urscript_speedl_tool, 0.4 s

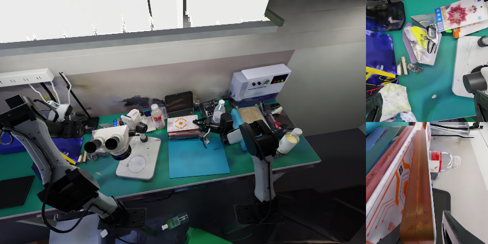R 55 757 584, -93 11 35, -12 -99 0, 31. L -471 546 389, -4 87 49, 100 2 4, 98. Camera 862, -2 78 62, 100 2 0

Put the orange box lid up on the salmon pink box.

speedl(in_tool([-0.002, -0.001, -0.003, 0.01, 0.00, 0.01]), a=5) # right
rq_move(206) # right
speedl(in_tool([0.000, 0.000, 0.000, 0.00, 0.00, 0.00]), a=5) # left
rq_move(0) # left
